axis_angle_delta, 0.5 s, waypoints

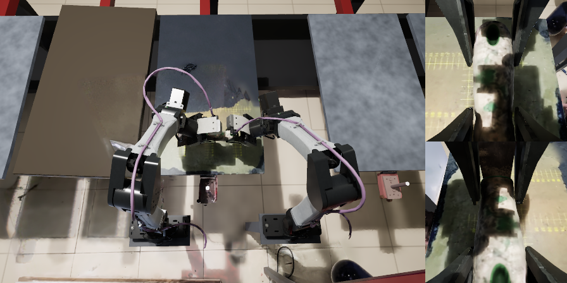R 307 -20 106, 0 79 -61, 100 -1 0, 38. L 307 44 110, -1 -70 -72, -100 0 1, 34. Camera 5 59 940, 32 -2 -95, -2 -100 2

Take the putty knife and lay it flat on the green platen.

right position: -0.1 0.0 0.1; rotation: -0.24 0.97 -0.01 0.6; gripper: 1.5
left position: 0.1 0.0 0.0; rotation: -0.02 -0.12 0.99 0.5; gripper: 5.8
